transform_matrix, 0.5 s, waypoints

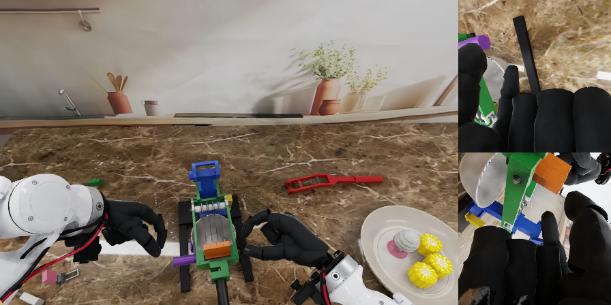R 378 -43 157, -9 98 20, -97 -13 21, 19, tips 8 -134 197, 17 -156 186, -25 -133 94, -8 -135 88, 8 -125 80. L 379 129 119, -40 -80 -45, 64 11 -76, 27, tips -9 131 199, 1 162 190, -23 131 94, -13 128 84, 4 124 76. Camera 160 -10 625, 69 0 -73, 0 -100 0
right matrix: -0.235 -0.968 -0.086 0.378 0.178 -0.129 0.975 -0.043 -0.955 0.214 0.203 0.157; gripper: 0.019; thumb: 0.008 -0.134 0.197; index: 0.017 -0.156 0.186; middle: -0.025 -0.133 0.094; ring: -0.008 -0.135 0.088; little: 0.008 -0.125 0.080
left matrix: -0.657 0.637 -0.403 0.379 0.592 0.105 -0.799 0.129 -0.467 -0.764 -0.446 0.119; gripper: 0.027; thumb: -0.009 0.131 0.199; index: 0.001 0.162 0.190; middle: -0.023 0.131 0.094; ring: -0.013 0.128 0.084; little: 0.004 0.124 0.076

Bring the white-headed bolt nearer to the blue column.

right matrix: -0.215 -0.971 -0.104 0.394 0.041 -0.115 0.993 -0.060 -0.976 0.209 0.064 0.151; gripper: 0.026; thumb: 0.007 -0.133 0.198; index: 0.016 -0.158 0.187
left matrix: -0.591 0.686 -0.424 0.376 0.658 0.107 -0.745 0.150 -0.466 -0.719 -0.515 0.158; gripper: 0.029; thumb: -0.008 0.132 0.199; index: 0.002 0.161 0.190
